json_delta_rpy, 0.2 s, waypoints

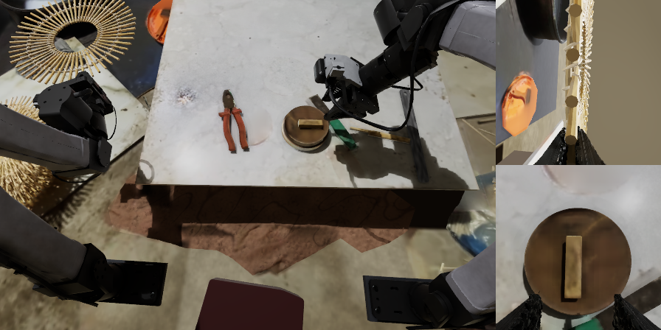R 375 -128 256, -1 52 -85, 100 1 -1, 46. L 440 442 260, 89 44 -11, 10 5 99, 6. Camera 59 16 703, 36 5 -93, 6 -100 -3

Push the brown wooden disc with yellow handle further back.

{"right": {"position": {"x": -2.1, "y": 18.2, "z": -24.5}, "rotation": {"roll": 0.1, "pitch": -0.3, "yaw": -0.5}, "grip": 0.50}, "left": {"position": {"x": 0.7, "y": -0.5, "z": -2.0}, "rotation": {"roll": -0.2, "pitch": 0.4, "yaw": 0.1}, "grip": 0.00}}
